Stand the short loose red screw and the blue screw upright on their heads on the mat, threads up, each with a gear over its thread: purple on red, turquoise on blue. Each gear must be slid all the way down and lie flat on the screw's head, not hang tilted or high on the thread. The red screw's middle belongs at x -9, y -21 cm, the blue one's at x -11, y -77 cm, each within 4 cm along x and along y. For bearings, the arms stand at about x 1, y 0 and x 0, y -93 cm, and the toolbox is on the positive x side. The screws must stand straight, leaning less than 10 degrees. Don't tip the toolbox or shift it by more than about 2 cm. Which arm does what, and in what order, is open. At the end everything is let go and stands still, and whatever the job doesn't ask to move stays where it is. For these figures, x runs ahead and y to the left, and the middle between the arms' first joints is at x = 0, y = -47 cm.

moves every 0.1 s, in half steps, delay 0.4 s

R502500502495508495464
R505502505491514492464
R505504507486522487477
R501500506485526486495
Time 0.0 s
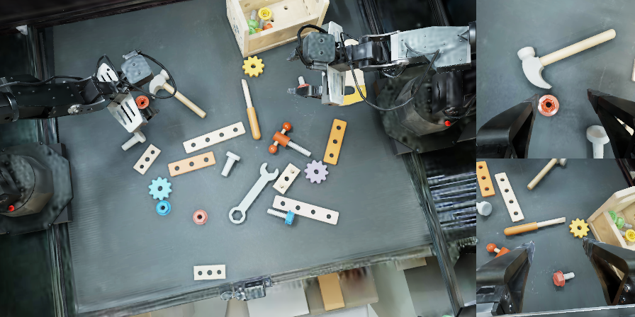C579 R525678329425566510501486599059 L447703325542586531555503417059

R501502506481528484500
R501504504481528484500
R501506504479530483500
R501506506479532483500
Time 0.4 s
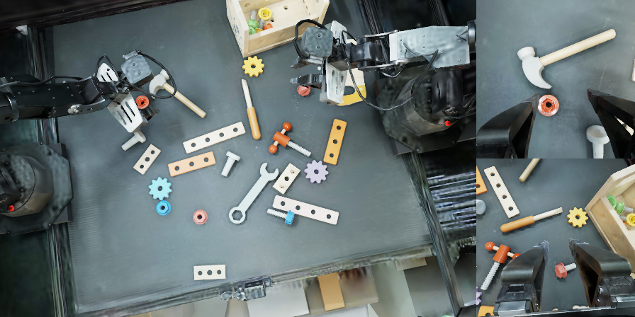C579 R527680331432572514512493599024 L447703325542586531555503417059

R500506508479532483500
R502506511479534483500
R501506513479534483500
R504508511479534483500
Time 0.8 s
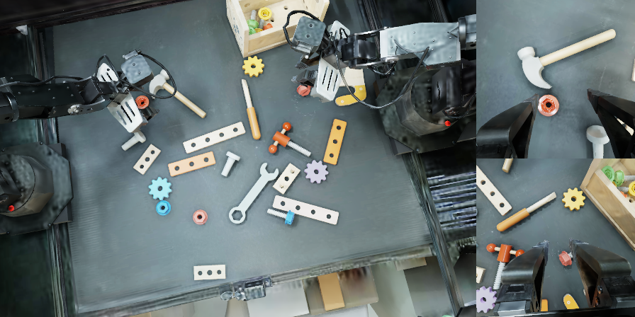C579 R529683333444581516530502595024 L447703325542586531555503417059

R502508511479534483500
R502508511479534483500
R502508511479534483500
R502510511479534483500
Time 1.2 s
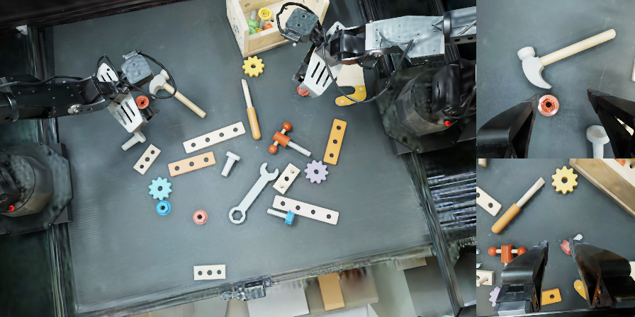C579 R531687334458589515550509586024 L447703325542586531555503417059

R502510511479534483500
R502510511479534483500
R502510511479534483500
R502510511479534483500
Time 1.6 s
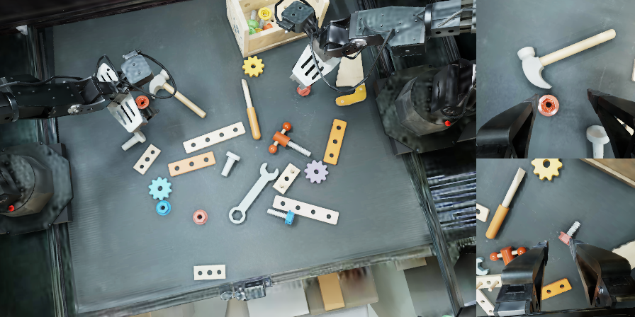C579 R533690336472595511568512572024 L447703325542586531555503417059

R500508510481534484500
R502510509479534483500
R502512509479532483500
R502512511479534483500
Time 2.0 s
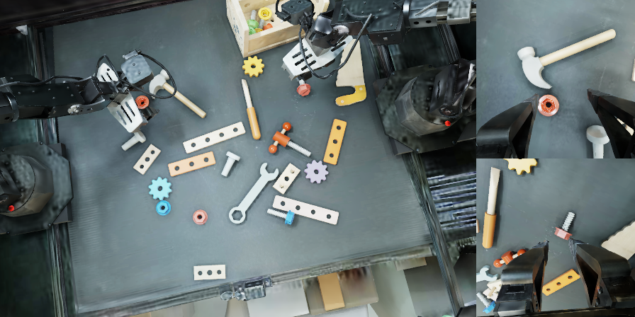C579 R535694337486599503583511554024 L447703325542586531555503417059

R500512510481532486500
R498508510484528488500
R497504505490518492500
R495502503495510497500
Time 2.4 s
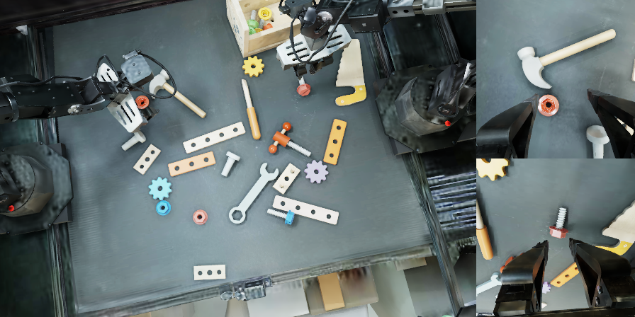C579 R537697338497600492594505535024 L447703325542586531555503417059

R494504501496506499500
R493506503
R493508505498506502500
R493504503
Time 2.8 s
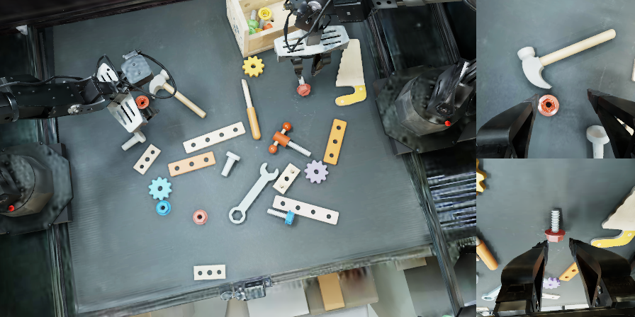C579 R539701340504598483598500520024 L447703325542586531555503417059

R495500503
R498494502
R498494502
R498494500
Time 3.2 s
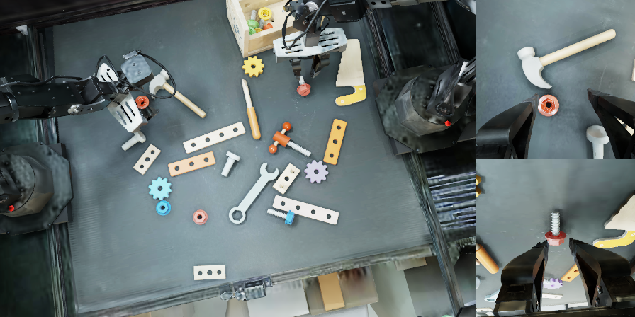C579 R538703339505598480599499517024 L447703325542586531555503417059

R498494500
R498494500
R498494500
R498494502
R498496502
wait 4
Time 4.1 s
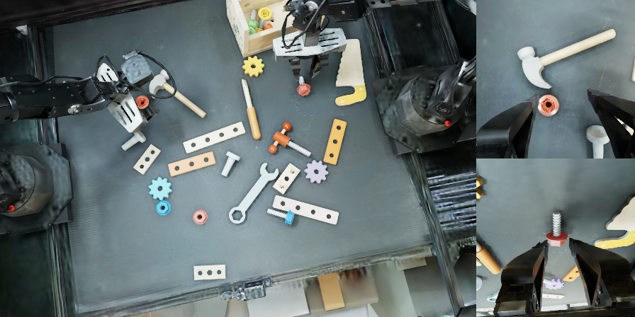C579 R538703340504598480599499516024 L447703325542586531555503417059

R500516502502502500500
R500530500502504500500
R504536499500506498500
R510540494499504496500
R510536494
R510532492
R510530490
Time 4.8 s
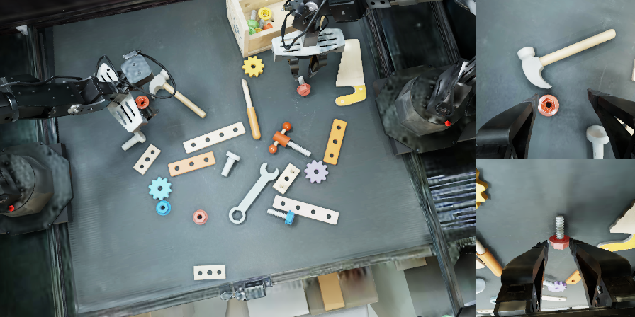C579 R537704340502598482599501515024 L447703325542586531555503417059

R510530492
R510524492
R512524490
R510524492
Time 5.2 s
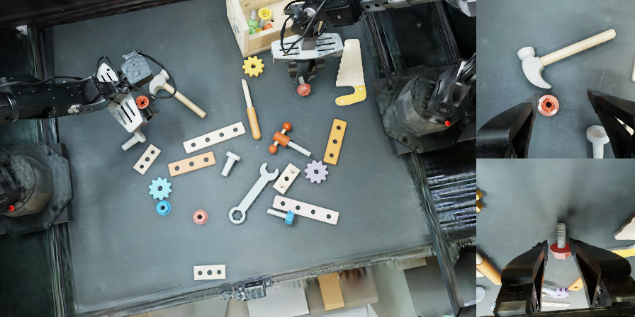C579 R537708340501598482599501513024 L447703325542586531555503417059

R510520490
R510514492
R510512492
R510512492
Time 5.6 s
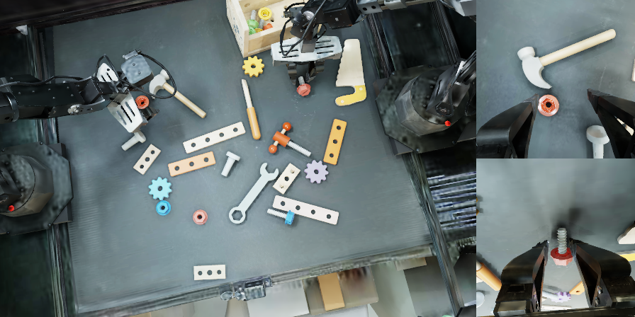C579 R537711340501598482599501512024 L447703325542586531555503417059

R510512490
R510510490
R508508491
R506506493
R503502497
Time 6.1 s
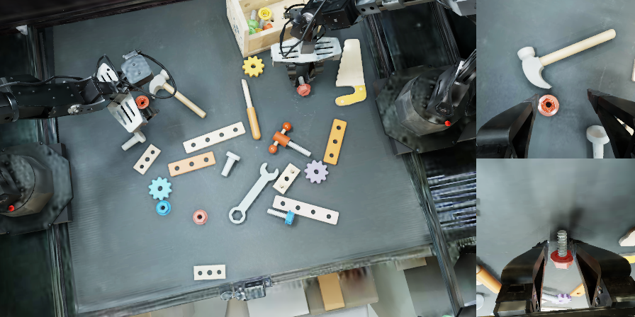C579 R537712340502598482599501511024 L447703325542586531555503417059

hold
hold
hold
R500500500500502500475
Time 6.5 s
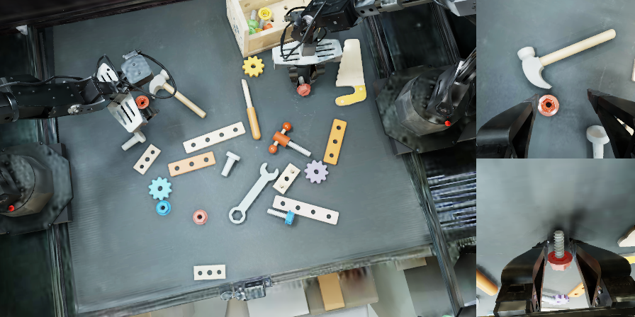C579 R538713339503598481599499512024 L447703325542586531555503417059

R500500498500502500475
R500500500500502500488
R500500500500500500491
R500496500500500500491
R500494500500502500491
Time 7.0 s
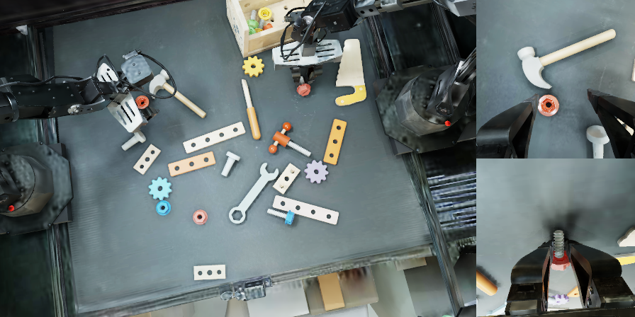C579 R538713339503598481599499513011 L447703325542586531555503417059

R493474494502500502491
R485452493503498505491
R463446480510492512491
R441448471519486518491
R446462476515488517491
R440466473516486520491
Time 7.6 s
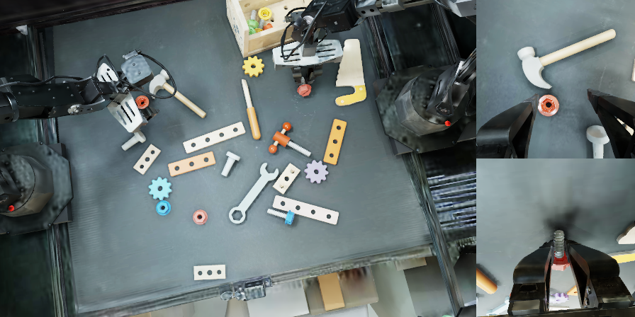C579 R539712338504598481599499513010 L447703325542586531555503417059

R432466473518486522491
R440470477516488520491
R435468472516486522491
R429466470519486525491
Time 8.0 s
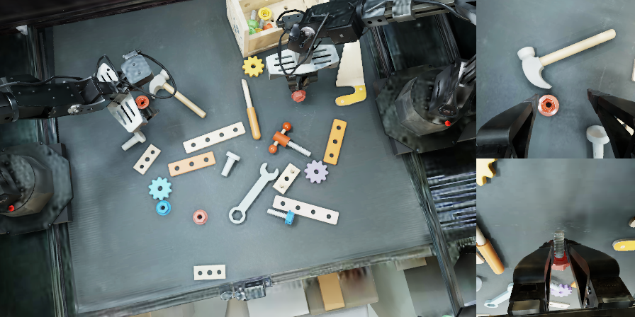C579 R533706333499599488598503520010 L447703325542586531555503417059

R433468471518486522491
R429468466518484522491
R423466467519484525491
R429470468518486522491
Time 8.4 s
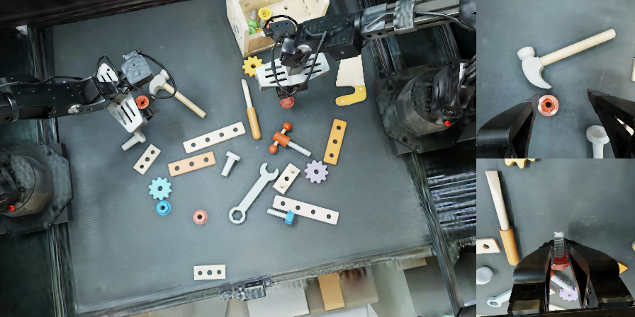C579 R524703328491600496595510528010 L447703325542586531555503417059

R426474464518484522491
R422474463519482525491
R424474463517482524491
R423472457519482525491
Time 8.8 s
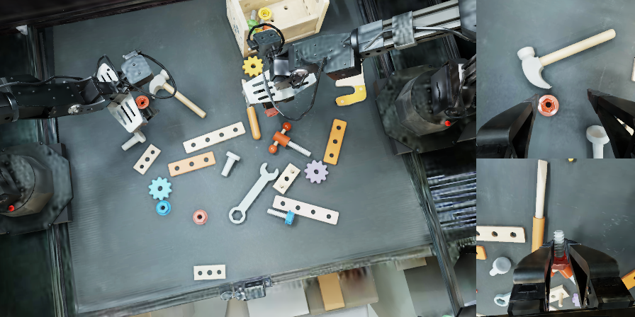C579 R515700321480598506591516539010 L447703325542586531555503417059

R419470458519482525491
R423470459519482525491
R423470457519482525491
R419470456521480525491
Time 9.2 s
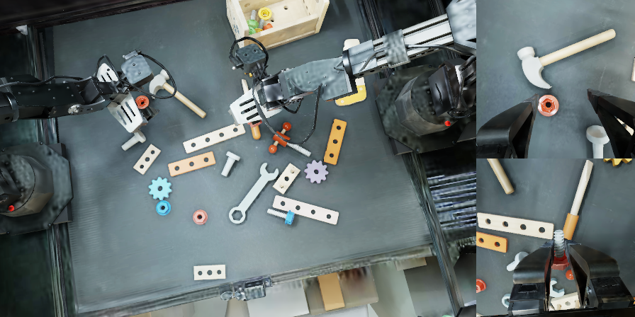C579 R504698315468594513584521550009 L447703325542586531555503417059

R423470457517482524491
R422470455517480524491
R418470454519480527491
R425470457519482525491
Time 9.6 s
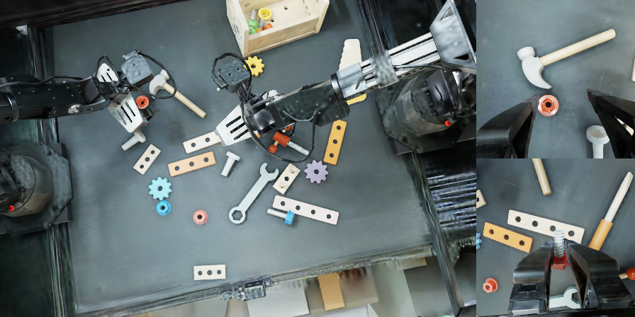C579 R493696307456588520576524560009 L447703325542586531555503417059

R424468455519482525491
R420470454519482525491
R426468455517482524491
R424468453517482526491
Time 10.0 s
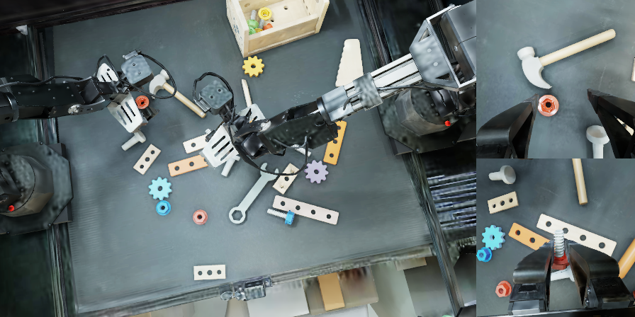C579 R482694300444580524566524571009 L447703325542586531555503417059

R420466452519482527491
R426468455517482524491
R426466453517482526491
R422466453518482529491
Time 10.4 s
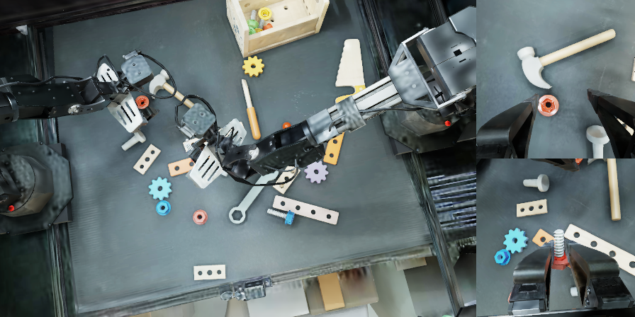C579 R471693292433570526555522581009 L447703325542586531555503417059

R428466454517482526491
R427468451517482526491
R423466451516482528491
R433466459513486523491
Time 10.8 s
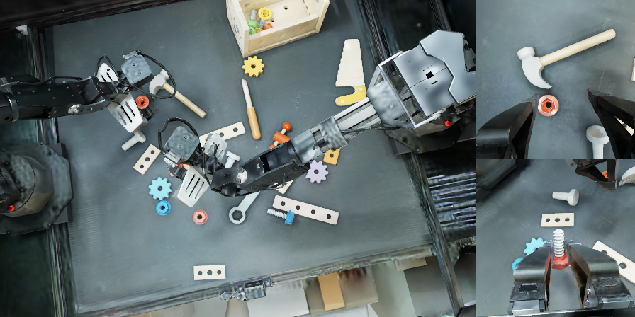C579 R460693285423559525543518588009 L447703325542586531555503417059

R434468457515484524491
R428468454517482526491
R444468463512488521491
R446472466509488522491
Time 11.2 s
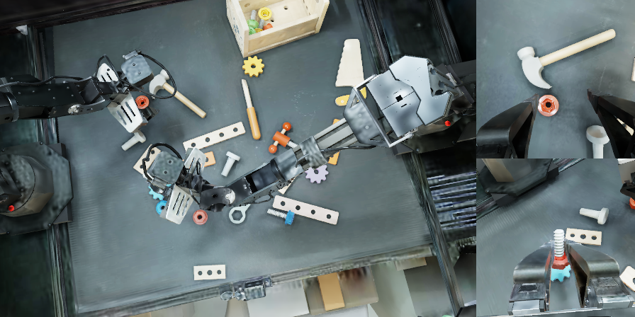C579 R450693277415547522531512594009 L447703325542586531555503417059

R443472461509486522491
R453472471508490520491
R460474477504492517491
R464474478504494517491
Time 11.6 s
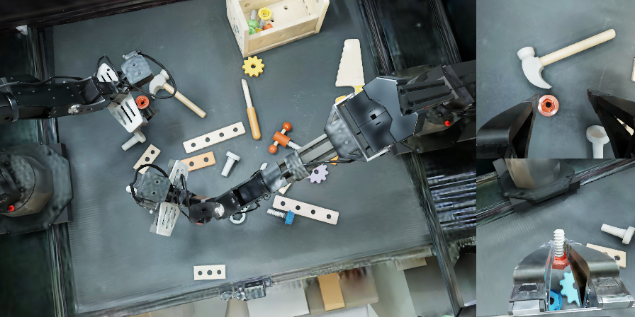C579 R441695271409538518522505597009 L447703325542586531555503417059

R465478480504494517491
R471472483501496515491
R478470489499498512491
R481468494497500512491
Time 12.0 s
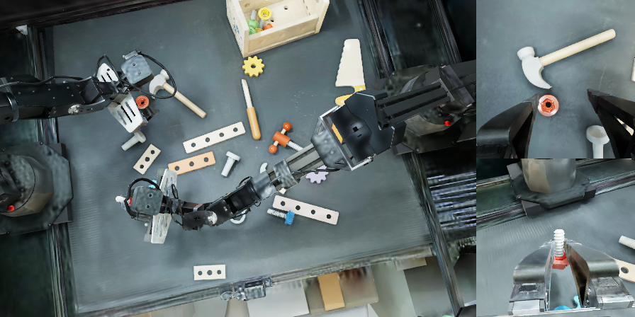C579 R435698266406531514515500599009 L447703325542586531555503417059

R483470494497500512491
R485470495497500512491
R485470495498500510491
R485468495498500510491
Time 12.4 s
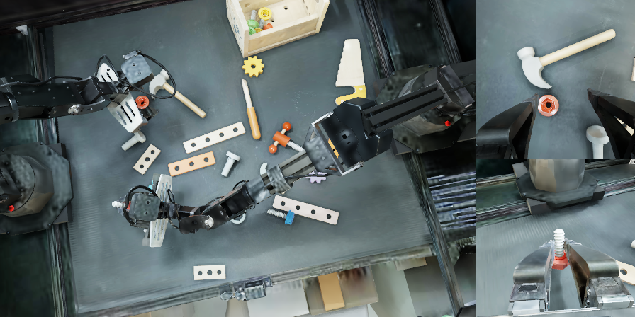C579 R432701264405528512512497599009 L447703325542586531555503417059

R484462497496500509491
R486456497496500509491
R486454497496500509491
R486454497496502509491
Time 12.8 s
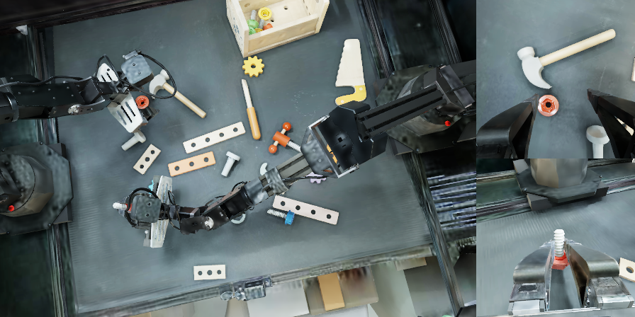C579 R432705263404527512511497599009 L447703325542586531555503417059

R488456499496502509491
R488454497496502509491
R490460500496500507491
R492468500496500507491
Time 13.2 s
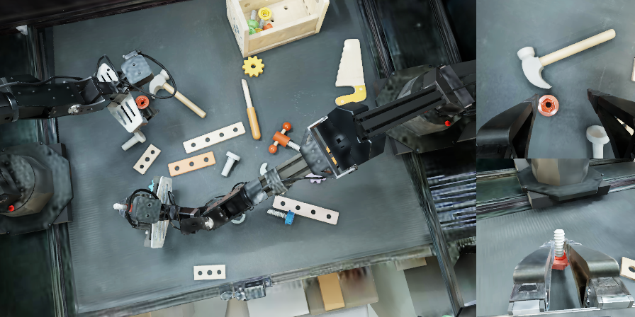C579 R431705263404527512511496599009 L447703325542586531555503417059

R494472501497500505491
R494474501
R495480503
R497486503
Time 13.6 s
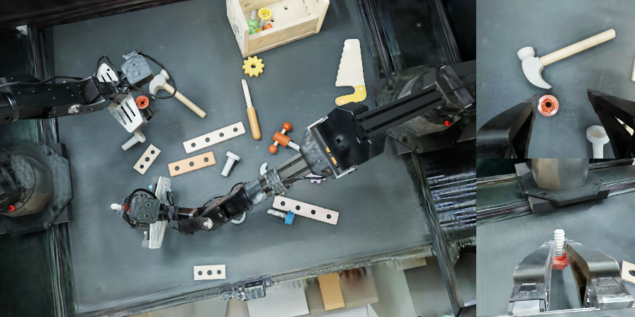C579 R431704263404525512511497599009 L447703325542586531555503417059

hold
hold
R500504502
hold
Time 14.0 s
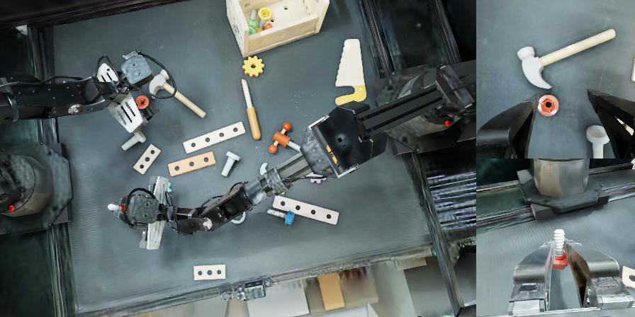C579 R430700262403523511511499599009 L447703325542586531555503417059

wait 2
R500510500
R502518500
R500516500
R502524500
R502532500
R502536500
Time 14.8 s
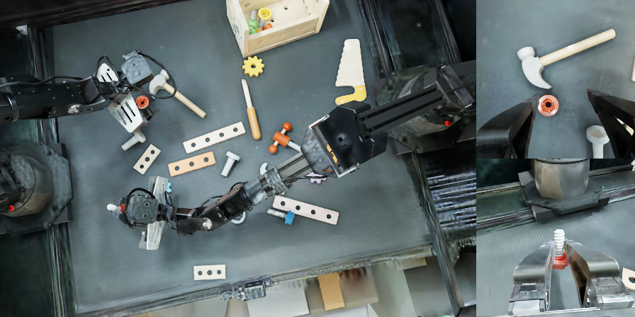C579 R430700262403523511511499599009 L447703325542586531555503417059

R502540500
R502538502
R502538502
R503536503
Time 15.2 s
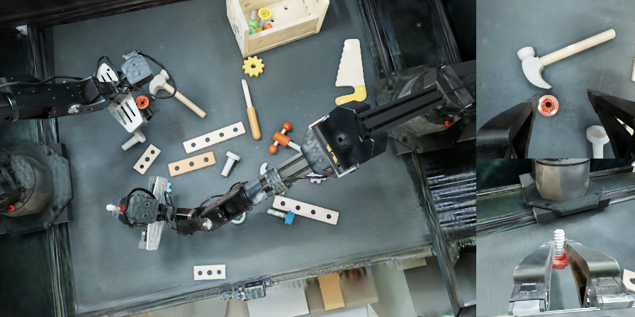C579 R430699262403522510511500599009 L447703325542586531555503417059

R503532503
R503530503
R503530503
R503530503
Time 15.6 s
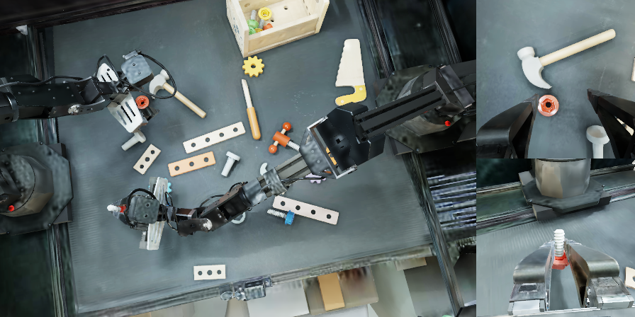C579 R430701262403522510511500599009 L447703325542586531555503417059

R502522502
R500512500
R500506500
hold
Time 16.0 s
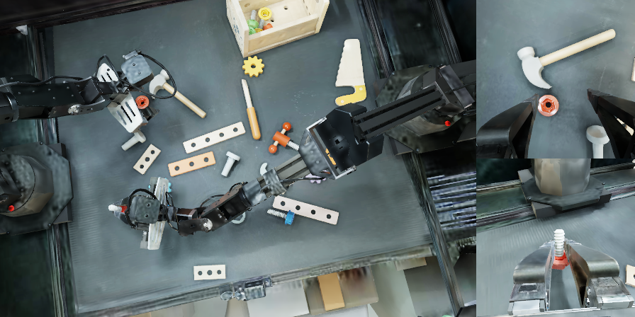C579 R430703262403522511511499599009 L447703325542586531555503417059

hold
R500504500
R500508500
R500506500500500500533
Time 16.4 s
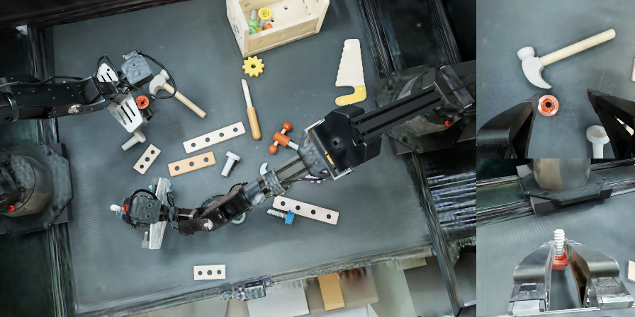C579 R430705262403523511511499599009 L447703325542586531555503417059

R500504500500500500533
R500500502500502500525
R500498500500500500507
R506480501
R515460497
R533456499501502488500
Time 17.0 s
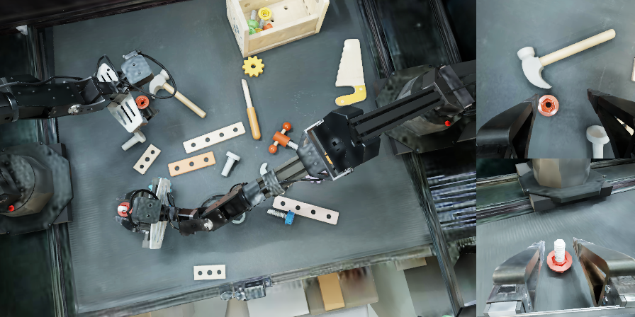C579 R430706262403523511511499599037 L447703325542586531555503417059

R548454494497504477500
R558468488495504468500
R563478483493504466500
R563480483493504468500
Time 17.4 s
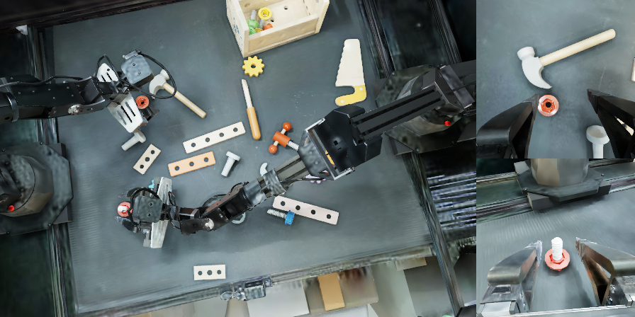C579 R431705263404525512512499599041 L447703325542586531555503417059

R562484487493504468500
R562486489491504465500
R564488489491506465500
R568488488492506463500
